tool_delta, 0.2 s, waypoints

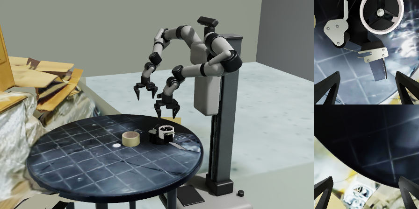R -70 674 1967, 0 100 -3, -94 -1 -34, 89. L 50 673 1646, -2 100 4, 95 0 31, 76. Camera 827, 0 34 94, 100 0 0

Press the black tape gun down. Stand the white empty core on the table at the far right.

R594478522499538506499 L518474533497540506424
